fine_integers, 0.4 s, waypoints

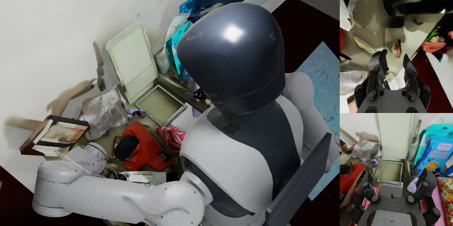R 357 -247 237, 96 14 -24, 14 -99 -2, 121. L 392 283 73, 13 4 -99, -26 97 0, 37. Camera -123 400 1319, 35 -38 -86, -73 -69 0
35737,-24723,23730,-23990,-1505,-18687,12060,39198,28301,7289,-3973,29808,333,3748

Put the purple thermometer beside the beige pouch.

35737,-24723,23730,-23990,-1505,-18687,12060,40598,22433,14337,-3990,29760,306,3760
